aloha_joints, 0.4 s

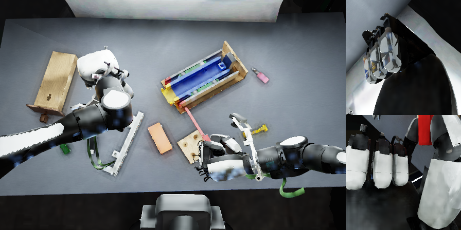R joints -59 -60 56 -69 48 -106, 319 -75 68, 44 25 -86, 50 -86 0, 16, tips 39 92 67, 40 51 74, 25 72 4, 39 72 -9, 55 69 -26. L joints 18 -70 55 71 80 -36, 469 181 130, 27 -44 -85, 86 51 1, 73, tips 24 -120 73, 30 -23 76, 17 -69 6, 32 -69 -7, 46 -70 -20. Camera 155 8 867, 29 2 -96, 0 -100 -2
[0.313, -1.226, 0.967, 1.242, 1.397, -0.626, 0.76, 0.024, -0.120, 0.073, 0.030, -0.023, 0.076, 0.017, -0.069, 0.006, 0.032, -0.069, -0.007, 0.046, -0.070, -0.020, -1.030, -1.043, 0.982, -1.210, 0.830, -1.856, 0.16, 0.039, 0.092, 0.067, 0.040, 0.051, 0.074, 0.025, 0.072, 0.004, 0.039, 0.072, -0.009, 0.055, 0.069, -0.026]

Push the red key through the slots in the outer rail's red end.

[0.311, -1.223, 0.972, 1.239, 1.398, -0.624, 0.81, 0.024, -0.119, 0.073, 0.030, -0.023, 0.076, 0.017, -0.069, 0.006, 0.032, -0.069, -0.007, 0.046, -0.070, -0.020, -1.060, -1.114, 1.051, -1.180, 0.848, -1.890, 0.00, 0.039, 0.092, 0.067, 0.040, 0.051, 0.074, 0.025, 0.072, 0.004, 0.039, 0.072, -0.009, 0.054, 0.069, -0.026]
